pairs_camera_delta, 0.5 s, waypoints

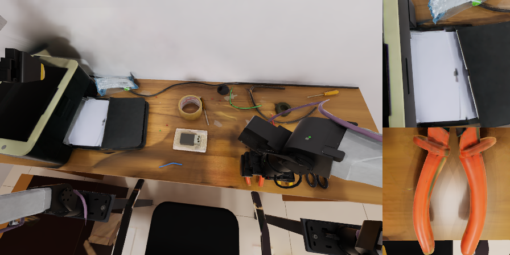R 206 131 462, 6 43 90, 99 7 -10, 71. L -397 -130 355, 10 -6 99, 99 11 -9, 94. Camera 559, -6 -43 -90

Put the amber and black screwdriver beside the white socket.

R: position x=-114 y=-139 z=+73 rotation rx=+8.1 ry=-5.4 rz=-11.7 grip=-48 | L: position x=+0 y=+0 z=+0 grip=+1
